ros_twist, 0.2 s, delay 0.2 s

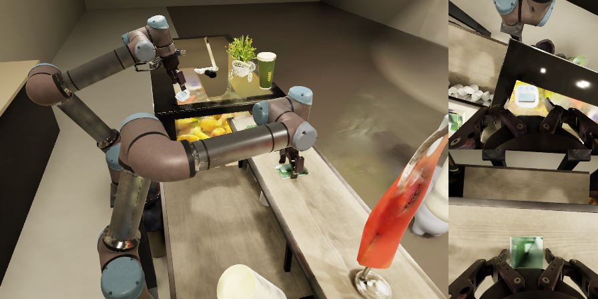R 612 -83 305, 0 -1 -100, 0 100 -1, 88. L 313 486 433, 24 7 -97, -27 96 0, 87. Camera 131 -857 1019, 24 78 -58, 96 -28 1

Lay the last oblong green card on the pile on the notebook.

right_twist: {linear: {x: 0.000, y: 0.000, z: -0.009}, angular: {x: 0.00, y: 0.00, z: 0.00}}
right_gripper: {position: 0.088}
left_twist: {linear: {x: 0.001, y: 0.000, z: 0.002}, angular: {x: 0.00, y: 0.00, z: 0.00}}
left_gripper: {position: 0.088}
